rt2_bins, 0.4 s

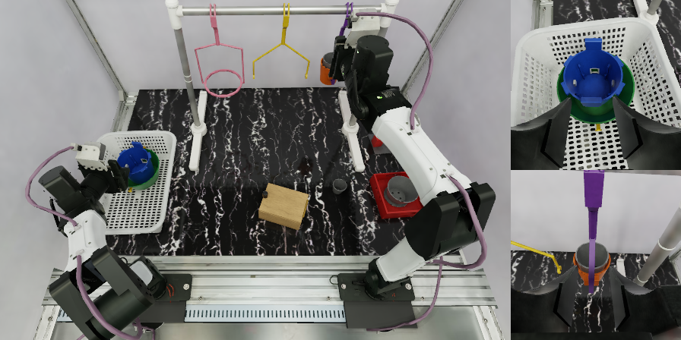R 507 -203 368, 99 2 -12, 2 -100 4, 39. L 302 425 151, 94 -12 -32, -12 -99 -1, 50. Camera -119 10 850, 51 2 -86, 0 -100 -2

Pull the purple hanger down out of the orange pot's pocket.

0 128 128 128 128 128 128 135 128 128 128 128 128 128 105
